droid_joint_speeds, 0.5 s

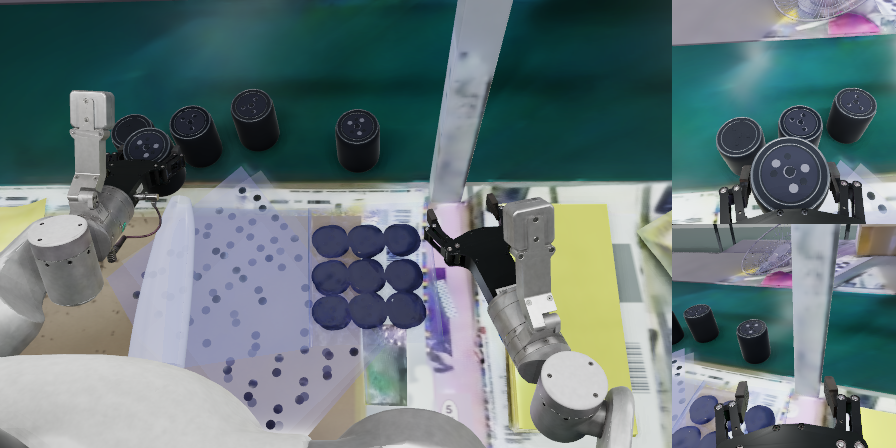R joints -42 12 30 -123 22 11 34, 359 -316 179, 93 28 -24, 29 -96 -2, 71. L joints -7 25 40 -116 -48 34 53, 476 112 145, 87 -3 -49, -4 -100 0, 70. Camera -4 -201 853, 46 6 -89, 2 -100 -5

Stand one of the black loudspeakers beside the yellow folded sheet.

[0.00, 0.00, 0.00, 0.00, 0.00, 0.00, 0.00, 0.00, 0.52, 0.45, -0.42, -0.04, -0.02, -0.41, -0.35, 0.29]
